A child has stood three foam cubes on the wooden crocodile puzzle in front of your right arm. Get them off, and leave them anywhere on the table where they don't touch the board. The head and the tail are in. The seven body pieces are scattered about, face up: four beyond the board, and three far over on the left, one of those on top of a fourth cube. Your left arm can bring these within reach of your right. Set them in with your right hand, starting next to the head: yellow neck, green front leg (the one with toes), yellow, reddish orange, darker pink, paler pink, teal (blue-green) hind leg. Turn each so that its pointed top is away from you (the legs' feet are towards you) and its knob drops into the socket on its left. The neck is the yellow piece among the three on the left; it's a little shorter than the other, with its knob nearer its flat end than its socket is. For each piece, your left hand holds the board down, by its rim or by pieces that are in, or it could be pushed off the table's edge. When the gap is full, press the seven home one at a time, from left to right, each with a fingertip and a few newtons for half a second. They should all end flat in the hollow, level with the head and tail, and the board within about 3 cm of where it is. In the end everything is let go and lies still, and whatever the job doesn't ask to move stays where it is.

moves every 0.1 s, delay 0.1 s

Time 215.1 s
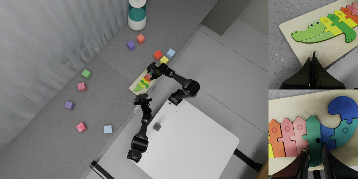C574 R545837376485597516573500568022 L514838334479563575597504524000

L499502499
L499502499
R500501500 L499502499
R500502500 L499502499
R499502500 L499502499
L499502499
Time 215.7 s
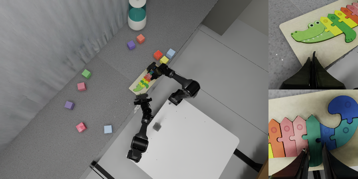C574 R545838376484597516573500568022 L514838334479563575597504524000

L499502499
L499502499
L499502499
L500502499
L499502499
L499502499
L499502499
L499502499
R499501500500501500490 L499502499
R499500500 L499502499
L499502499
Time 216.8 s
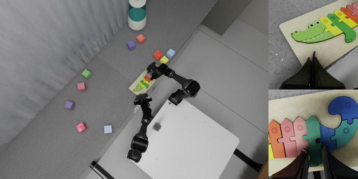C574 R545838376484597517574501567022 L514838334479563575597504524000

L499502499
L499502499
L499502499
L499502499
L499502499
L499502499
L499502499
R500500500500501500514 L500502499
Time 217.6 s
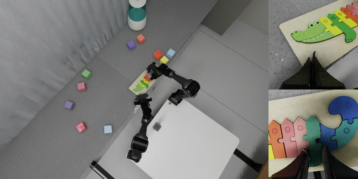C574 R545838376484597517574500568022 L514838334479563575597504524000

R500500500500501500507 L499502499
L499502499
L499502499
L499502499
